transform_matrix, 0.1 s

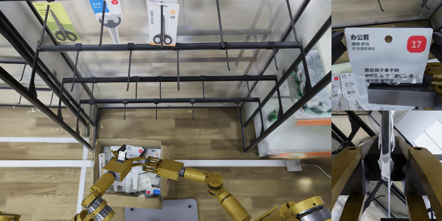R 321 99 593, 30 93 -21, -61 36 71, 7. L 368 84 627, 61 -35 -71, -30 -93 20, 90. Camera 68 -50 1909, 35 -1 -94, -5 -100 -1
right matrix: -0.735 -0.606 0.303 0.321 0.087 0.360 0.929 0.099 -0.672 0.709 -0.212 0.593; gripper: 0.007
left matrix: 0.734 -0.299 0.610 0.368 -0.088 -0.932 -0.351 0.084 0.674 0.203 -0.710 0.627; gripper: 0.090

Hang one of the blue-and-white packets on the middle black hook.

right matrix: -0.737 -0.605 0.302 0.324 0.086 0.359 0.930 0.098 -0.671 0.711 -0.212 0.595; gripper: 0.000
left matrix: 0.733 -0.300 0.610 0.367 -0.093 -0.933 -0.347 0.083 0.674 0.197 -0.712 0.627; gripper: 0.070
